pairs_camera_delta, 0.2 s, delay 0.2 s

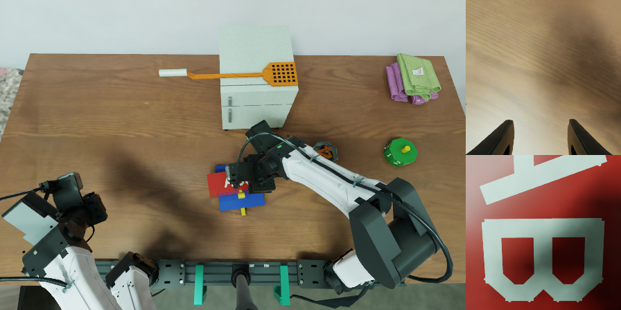R 48 77 759, -35 36 87, -14 -93 33, 58. L -365 119 652, -24 -22 95, 92 -36 15, 38. Camera 794, 1 -34 -94

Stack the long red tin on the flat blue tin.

R: position x=+3 y=+5 z=+5 rotation rx=-1.0 ry=+0.9 rz=+0.2 grip=-10 | L: position x=+0 y=+0 z=+0 grip=+1
